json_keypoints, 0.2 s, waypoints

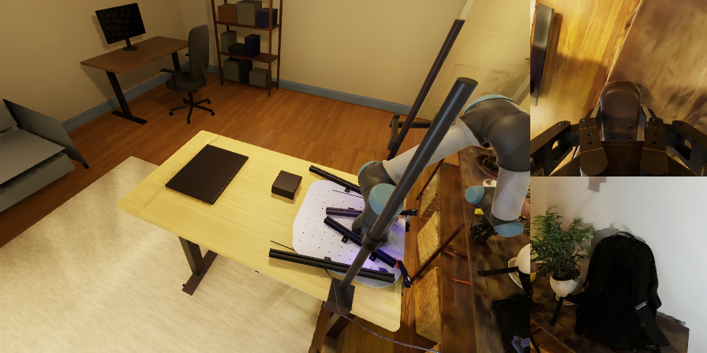R 498 272 345, 6 -14 -99, 94 35 0, 41. Camera -168 -718 1351, -29 66 -69, 92 40 0
{"arm": {"points": [491.5, 289.4, 463.4, 469.7, 261.4, 344.8, 527.0, 283.0, 345.0]}}

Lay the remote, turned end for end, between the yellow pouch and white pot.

{"arm": {"points": [503.0, 306.4, 476.7, 508.3, 287.4, 357.8, 523.6, 302.0, 358.1]}}
